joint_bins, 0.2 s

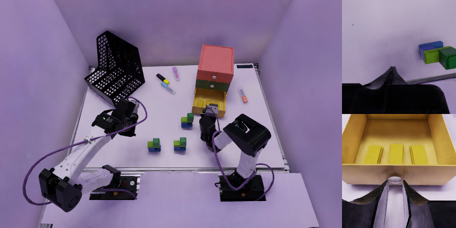R joints 38 104 24 64 48 12, 360 -176 49, 96 -19 -18, -19 -98 1, 21. L joints -28 61 56 -56 -7 -14, 206 211 149, 48 -10 -87, -20 -98 0, 0. Camera -185 8 952, 52 2 -86, 0 -100 -2

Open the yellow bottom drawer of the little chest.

134 123 124 125 133 131 17 128 128 128 128 128 128 0
